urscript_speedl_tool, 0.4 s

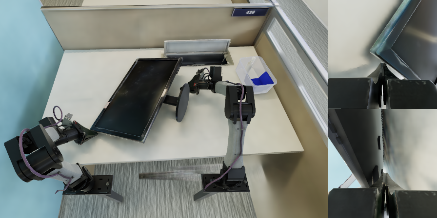R 124 794 630, -92 29 28, 27 96 -13, 0. L -334 842 369, 51 62 60, 51 -78 37, 0. Camera 870, 2 85 52, 100 -2 0

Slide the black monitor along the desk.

speedl(in_tool([-0.063, 0.008, -0.006, -0.06, 0.05, 0.06]), a=5) # right
rq_move(255) # right
speedl(in_tool([0.047, -0.012, -0.003, -0.05, -0.04, 0.03]), a=5) # left
rq_move(255) # left
